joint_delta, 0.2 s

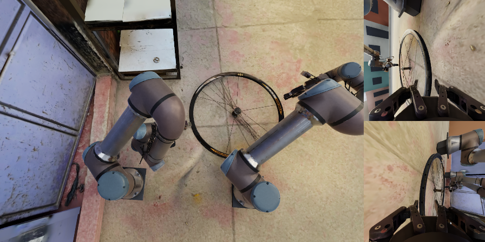R joints 43 -29 57 -59 -70 -78, 547 -560 88, -30 81 -50, -18 46 87, 51. L joints 43 -33 150 -260 -109 -76, 336 21 83, 29 -77 -57, -19 53 -82, 52. Camera 72 -1 1083, 28 5 -96, 6 -100 -4

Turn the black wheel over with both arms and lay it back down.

R508490565443508505501 L482539458500514489499
